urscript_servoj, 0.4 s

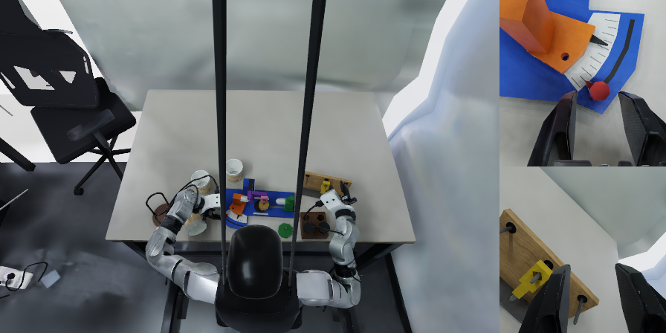R joints -7 -37 -19 -41 -12 46 30, 331 -260 194, 98 2 -18, 14 -71 69, 31. L joints -44 62 -37 7 -18 18 -75, 281 137 51, 2 -58 -81, -100 -5 0, 32. Camera -117 3 1061, 51 3 -86, 3 -100 -2
servoj([-0.1260, -0.6422, -0.3368, -0.7137, -0.2090, 0.7978, 0.5287]) # right
rq_move(159) # right
servoj([-0.7727, 1.0823, -0.6386, 0.1298, -0.3179, 0.3088, -1.3145]) # left
rq_move(155) # left

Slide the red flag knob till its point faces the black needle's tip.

rq_move(157) # right
servoj([-0.7595, 1.0439, -0.6644, 0.1322, -0.2928, 0.3128, -1.2765]) # left
rq_move(157) # left
